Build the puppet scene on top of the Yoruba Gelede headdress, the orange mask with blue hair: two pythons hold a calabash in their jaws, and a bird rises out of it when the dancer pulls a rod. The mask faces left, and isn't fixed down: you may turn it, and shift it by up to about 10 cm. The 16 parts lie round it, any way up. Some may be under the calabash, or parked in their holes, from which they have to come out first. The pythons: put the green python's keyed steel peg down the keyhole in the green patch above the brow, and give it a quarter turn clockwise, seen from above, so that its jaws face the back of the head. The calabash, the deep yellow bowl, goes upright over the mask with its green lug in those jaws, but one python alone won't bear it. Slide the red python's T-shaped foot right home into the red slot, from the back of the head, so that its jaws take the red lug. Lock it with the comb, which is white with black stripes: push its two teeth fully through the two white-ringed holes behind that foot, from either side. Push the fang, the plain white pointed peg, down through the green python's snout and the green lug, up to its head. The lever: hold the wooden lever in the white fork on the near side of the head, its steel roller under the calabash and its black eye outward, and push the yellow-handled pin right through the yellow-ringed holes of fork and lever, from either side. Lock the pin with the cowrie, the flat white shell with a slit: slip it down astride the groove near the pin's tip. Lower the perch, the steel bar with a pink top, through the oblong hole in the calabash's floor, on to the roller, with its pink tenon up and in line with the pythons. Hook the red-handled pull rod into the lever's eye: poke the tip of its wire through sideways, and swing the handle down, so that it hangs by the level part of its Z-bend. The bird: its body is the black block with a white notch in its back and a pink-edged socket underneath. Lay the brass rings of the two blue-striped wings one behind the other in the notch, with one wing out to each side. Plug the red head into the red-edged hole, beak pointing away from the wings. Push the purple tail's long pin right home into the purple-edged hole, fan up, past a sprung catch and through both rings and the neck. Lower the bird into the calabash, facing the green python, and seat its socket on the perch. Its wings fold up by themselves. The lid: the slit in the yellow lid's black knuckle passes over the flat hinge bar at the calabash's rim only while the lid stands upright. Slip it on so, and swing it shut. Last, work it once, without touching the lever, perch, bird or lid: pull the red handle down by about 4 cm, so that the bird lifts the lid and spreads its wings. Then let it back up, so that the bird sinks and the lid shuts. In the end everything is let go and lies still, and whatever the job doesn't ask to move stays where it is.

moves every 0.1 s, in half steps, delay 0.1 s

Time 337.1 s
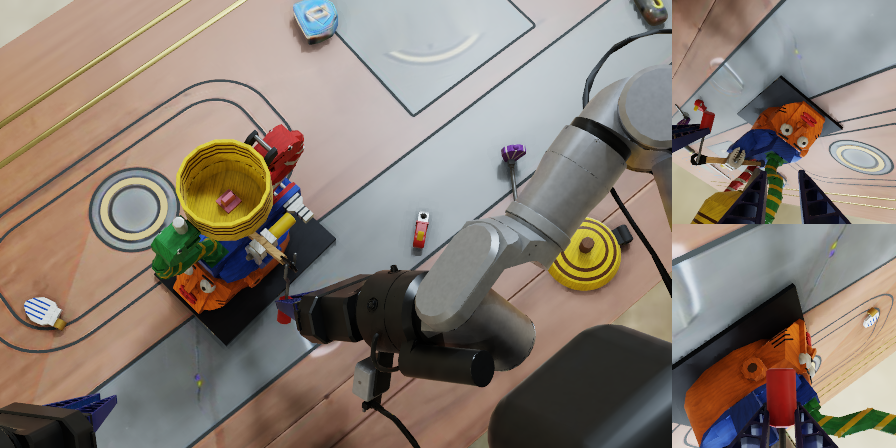C569 R485775329435574519427448455016e578705354 L439758298546578542412543517022e446712216

R511512502523486487490
R512510504525486487490
R511508507527486486490
R509510507527486486490e468462477
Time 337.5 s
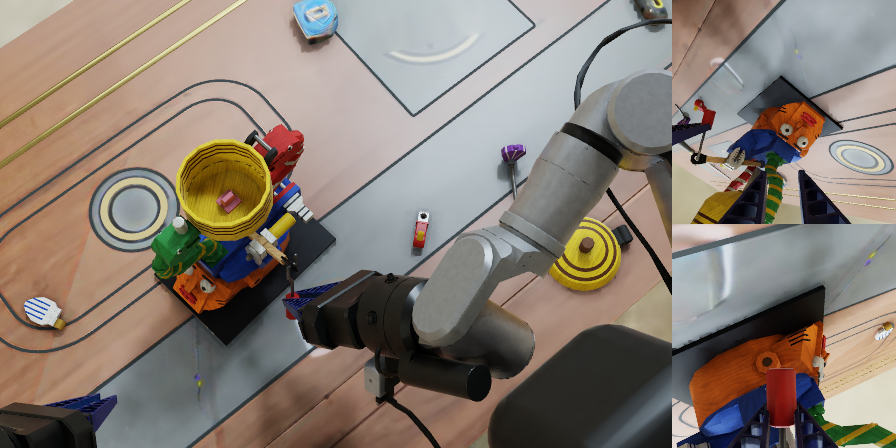C569 R487777331440575526428463441016e575702352 L439758298546578542412543517022e446712216

R509510507527486486490e467454474
R506504504516492492490
R506504504514494493490
R506504506517492489490
